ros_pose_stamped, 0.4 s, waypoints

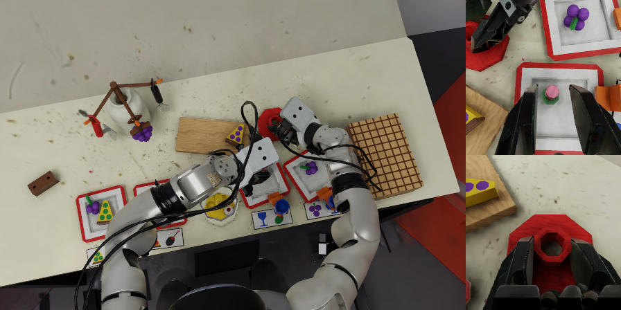R 393 -188 19, 60 56 -58, 68 -73 1, 28. L 284 -137 61, 14 -65 -75, -98 -21 0, 25. Camera 68 -26 935, 28 -6 -96, -20 -98 0
right_pose: {position: {x: 0.3934, y: -0.1883, z: 0.0193}, orientation: {x: -0.825, y: -0.328, z: -0.429, w: 0.166}}
right_gripper: {position: 0.0279}
left_pose: {position: {x: 0.2836, y: -0.1372, z: 0.0605}, orientation: {x: 0.728, y: -0.585, z: 0.276, w: 0.225}}
left_gripper: {position: 0.0252}

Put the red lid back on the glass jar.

right_pose: {position: {x: 0.3886, y: -0.1846, z: 0.0488}, orientation: {x: -0.823, y: -0.334, z: -0.427, w: 0.168}}
right_gripper: {position: 0.0215}
left_pose: {position: {x: 0.2819, y: -0.1273, z: 0.0815}, orientation: {x: 0.730, y: -0.583, z: 0.279, w: 0.223}}
left_gripper: {position: 0.0281}
